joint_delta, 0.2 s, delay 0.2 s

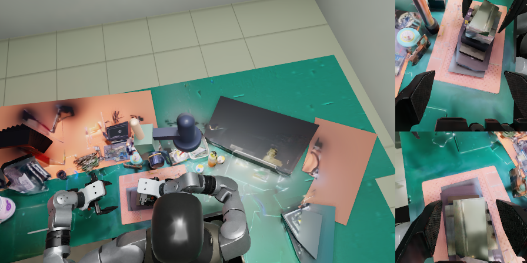R joints -63 -9 46 -21 73 75 -20, 172 147 110, 8 75 -65, 99 -11 0, 59. L joints 47 78 49 -12 -42 5 -79, 163 246 136, 23 -65 -72, -94 -35 2, 81. Camera -19 -32 1066, 40 -2 -91, -3 -100 1

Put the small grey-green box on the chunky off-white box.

R633218417263490412650507 L500500500500500500500501
